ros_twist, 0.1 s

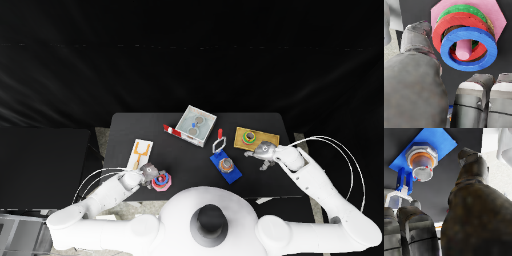R 345 -272 237, 0 0 -100, -75 -67 0, 83, tips -52 -54 197, -49 -150 196, -18 -80 94, 2 -80 88, 23 -81 82. L 286 264 84, 0 0 -100, 79 -61 0, 85, tips -53 54 197, -53 154 196, -17 77 97, 3 78 91, 24 78 85. Camera 8 50 1295, 45 1 -90, 0 -100 -1

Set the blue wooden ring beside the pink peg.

right_twist: {linear: {x: 0.000, y: 0.000, z: 0.000}, angular: {x: 0.00, y: 0.00, z: 0.00}}
right_gripper: {position: 0.086}
right_thumb: {thumb_x: 0.000, thumb_y: 0.000, thumb_z: 0.000}
right_index: {index_x: 0.000, index_y: 0.000, index_z: 0.000}
right_middle: {middle_x: 0.000, middle_y: 0.000, middle_z: 0.000}
right_ring: {ring_x: 0.000, ring_y: 0.000, ring_z: 0.000}
right_little: {little_x: 0.000, little_y: 0.000, little_z: 0.000}
left_twist: {linear: {x: 0.042, y: -0.036, z: -0.017}, angular: {x: 0.00, y: 0.00, z: 0.00}}
left_gripper: {position: 0.088}
left_thumb: {thumb_x: 0.000, thumb_y: 0.000, thumb_z: 0.000}
left_index: {index_x: 0.000, index_y: 0.000, index_z: 0.000}
left_middle: {middle_x: 0.000, middle_y: 0.000, middle_z: 0.000}
left_ring: {ring_x: 0.000, ring_y: 0.000, ring_z: 0.000}
left_little: {little_x: 0.000, little_y: 0.000, little_z: 0.000}
